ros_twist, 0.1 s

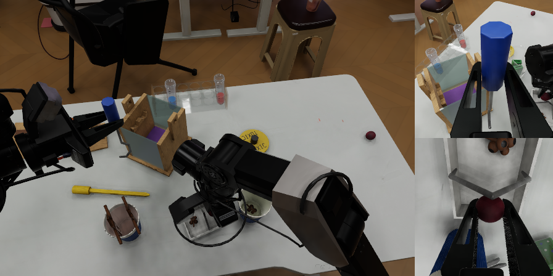R 287 -38 38, -1 8 -100, 96 28 2, 22. L 393 129 295, 48 -86 -19, -88 -48 0, 20. Camera 74 13 688, 54 -9 -84, -16 -99 0

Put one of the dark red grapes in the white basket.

right_twist: {linear: {x: 0.006, y: 0.003, z: -0.058}, angular: {x: 0.03, y: -0.02, z: -0.02}}
right_gripper: {position: 0.020}
left_twist: {linear: {x: 0.000, y: 0.000, z: 0.000}, angular: {x: 0.00, y: 0.00, z: 0.00}}
left_gripper: {position: 0.000}
